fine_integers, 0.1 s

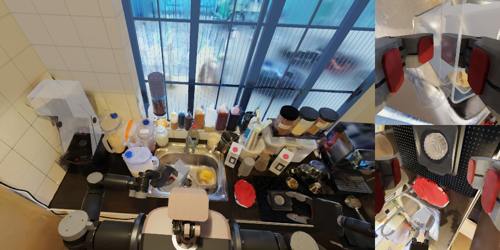R 269 -600 115, 49 37 -79, -85 0 -53, 106. L 453 103 -13, 39 -30 -87, 70 -53 49, 12. Camera -116 4 1222, 65 2 -76, 6 -100 2
26947,-59950,11463,-18484,16586,-1596,10600,45328,10261,-1295,23902,11861,3050,1230

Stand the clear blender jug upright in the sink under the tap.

26952,-59962,11461,-18488,16583,-1602,10553,45206,10134,-2595,24030,11811,2978,1051
